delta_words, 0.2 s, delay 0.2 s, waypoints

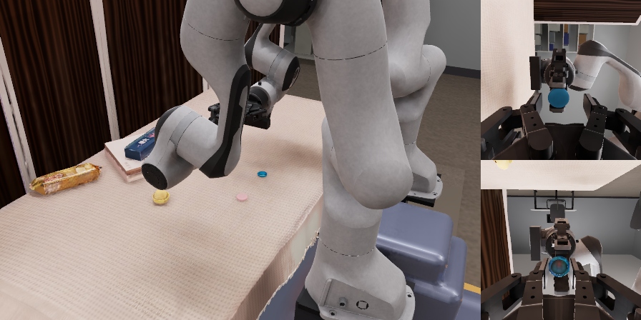R -15 509 1095, -45 -1 -89, 89 0 -45, 26. L -24 501 1068, 46 1 89, 0 -100 1, 56. Camera 715, 0 50 86, 100 -1 0

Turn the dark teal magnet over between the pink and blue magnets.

R down 1 away 1 tipaway 1 close 26 L left 5 down 6 away 2 ccw 1 open 1
